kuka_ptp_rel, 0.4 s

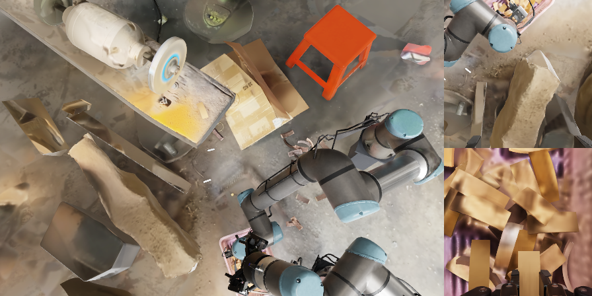R joints 139 -29 83 -144 -90 96, 352 311 54, 0 0 -100, 73 68 -1, 22. L joints 72 -125 112 -102 -83 -16, 376 360 677, 44 0 -90, 0 100 0, 87. Camera 410 376 1716, 11 -26 -96, -92 -40 0

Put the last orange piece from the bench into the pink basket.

R: PTP_REL {A1 -0.03, A2 -2.74, A3 0.93, A4 1.85, A5 0.00, A6 -0.03}
R: GRIP(38.6)
L: GRIP(87.5)
